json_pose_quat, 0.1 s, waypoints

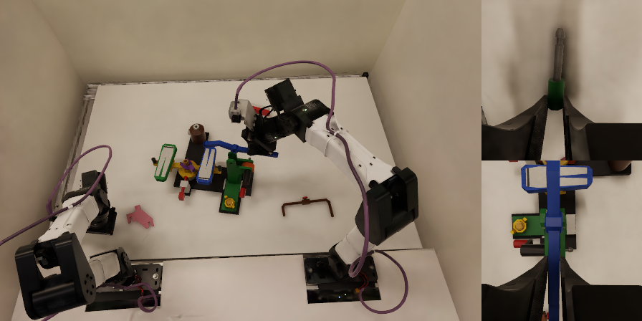R 297 -60 211, 14 71 -69, 98 -20 -1, 12. L 144 383 17, 0 41 -91, 100 -1 -1, 16. Camera -169 -24 945, 51 -1 -86, -4 -100 -1
{"right": {"position": [0.297, -0.060, 0.211], "rotation": [0.251, -0.716, -0.579, -0.300], "gripper": 0.012}, "left": {"position": [0.144, 0.383, 0.017], "rotation": [0.152, -0.697, -0.686, -0.146], "gripper": 0.016}}

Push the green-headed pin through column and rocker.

{"right": {"position": [0.297, -0.050, 0.220], "rotation": [0.263, -0.698, -0.581, -0.326], "gripper": 0.000}, "left": {"position": [0.147, 0.384, 0.017], "rotation": [0.145, -0.696, -0.687, -0.154], "gripper": 0.002}}
